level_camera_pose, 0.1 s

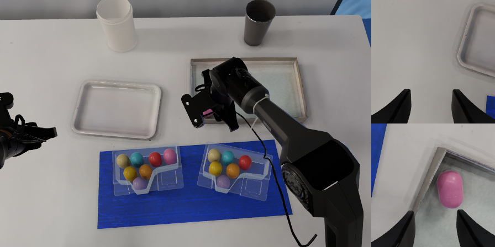R 71 777 403, -4 98 17, -42 -17 89, 39. L -360 668 285, -14 85 51, 98 4 22, 40. Camera 855, -1 91 42, 100 1 0
R518694351496598517458483589039 L410667321486585551598504522040

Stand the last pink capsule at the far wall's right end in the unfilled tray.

R516694357477597509462483591039 L410667321486585551598504522039
